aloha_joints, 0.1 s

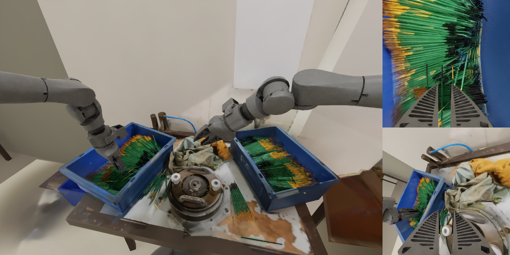R joints 31 -64 -109 -122 153 -18 -34, 399 -15 250, 39 54 -74, 8 -82 -56, 30. L joints -32 58 122 -86 -83 60 -14, 401 354 79, 13 -7 -99, -52 -85 -1, 25. Base. Camera -117 26 636, 85 -1 -53, 0 -100 2
[-0.562, 1.016, 2.123, -1.494, -1.457, 1.046, -0.241, 0.21, 0.545, -1.121, -1.904, -2.122, 2.673, -0.307, -0.598, 0.25, 0.000, 0.000, 0.000]

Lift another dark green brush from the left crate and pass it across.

[-0.566, 1.023, 2.129, -1.493, -1.440, 1.042, -0.258, 0.22, 0.543, -1.119, -1.905, -2.120, 2.672, -0.306, -0.597, 0.26, 0.000, 0.000, 0.000]
